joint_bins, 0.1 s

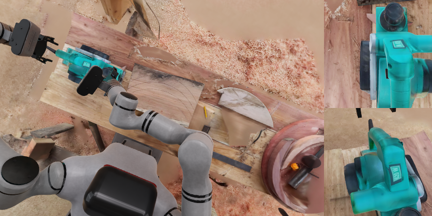R joints 106 107 -151 -66 -92 -44 195, 290 221 168, 14 48 -87, 97 -24 2, 63. L joints -26 -56 91 60 95 102 -82, 297 447 202, 0 -17 -98, -100 0 0, 63. Camera 322 -4 920, -8 -4 -100, 39 -92 0

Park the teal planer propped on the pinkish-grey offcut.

done
